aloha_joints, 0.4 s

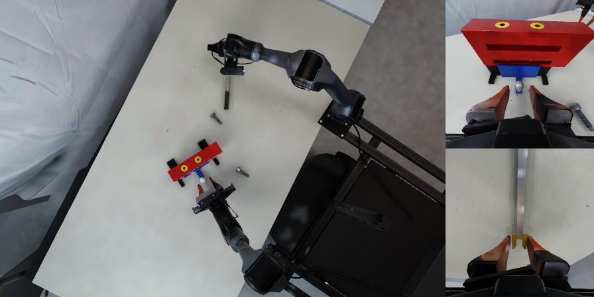R joints 2 129 -95 -11 56 -105, 465 -323 34, 13 -18 -98, 92 39 5, 28. L joints -8 102 -23 25 -35 -12, 327 153 51, 66 -42 -62, -53 -85 1, 38. Camera 297 66 1469, 2 -4 -100, -90 -44 0
[-0.143, 1.779, -0.410, 0.437, -0.619, -0.213, 0.38, 0.032, 2.250, -1.664, -0.200, 0.971, -1.841, 0.28]

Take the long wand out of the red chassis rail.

[-0.143, 1.779, -0.410, 0.437, -0.620, -0.213, 0.38, 0.098, 2.327, -1.742, -0.363, 0.923, -1.834, 0.00]
